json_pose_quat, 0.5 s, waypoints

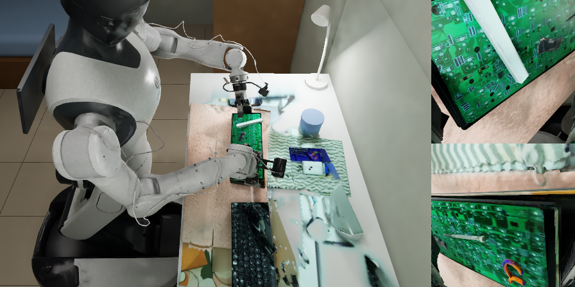R 459 22 50, 39 45 -81, -19 -82 -54, 120. L 419 293 56, 15 -66 -73, -24 -74 63, 120. Camera 290 -731 1116, 1 64 -77, 100 0 1
{"right": {"position": [0.459, 0.022, 0.050], "rotation": [0.263, -0.939, 0.147, -0.165], "gripper": 0.120}, "left": {"position": [0.419, 0.293, 0.056], "rotation": [0.348, 0.927, -0.085, 0.112], "gripper": 0.120}}

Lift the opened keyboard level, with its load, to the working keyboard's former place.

{"right": {"position": [0.454, 0.037, 0.044], "rotation": [0.280, -0.937, 0.137, -0.158]}, "left": {"position": [0.420, 0.281, 0.048], "rotation": [0.362, 0.920, -0.092, 0.117]}}
